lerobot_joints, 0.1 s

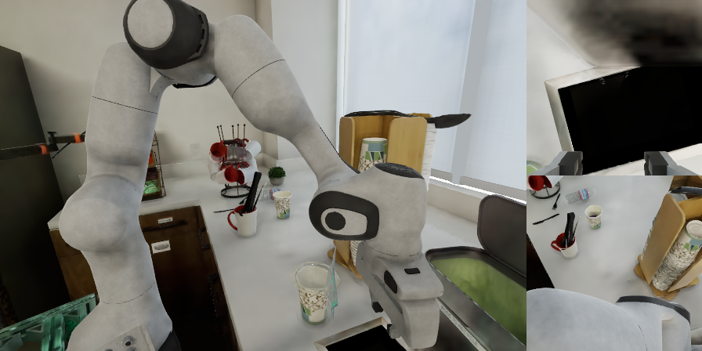R joints -17 20 -27 -132 17 148 20, 372 -373 123, 0 0 -100, -52 -85 0, 43. Camera -19 -571 519, 54 79 -27, 81 -58 -6
{"j1.pos": -16.6, "j2.pos": 19.7, "j3.pos": -27.2, "j4.pos": -131.7, "j5.pos": 16.8, "j6.pos": 148.3, "j7.pos": 19.8, "grip.pos": 56}

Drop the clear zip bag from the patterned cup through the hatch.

{"j1.pos": -15.1, "j2.pos": 14.9, "j3.pos": -29.7, "j4.pos": -131.2, "j5.pos": 12.1, "j6.pos": 143.7, "j7.pos": 22.8, "grip.pos": 59}
